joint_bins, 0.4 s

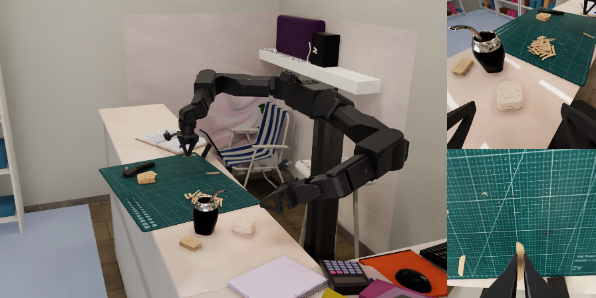R joints -90 29 100 -93 -108 -57 68, 487 -138 63, 2 2 -100, 8 -100 -1, 7. L joints 31 -82 -37 65 64 -69 -2, 397 493 126, 58 -69 -43, -77 -64 0, 99. Camera 982 1689 772, -32 -88 -34, -94 34 0

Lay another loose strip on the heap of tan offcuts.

125 112 126 131 134 151 128 3 128 128 128 128 128 128 128 255
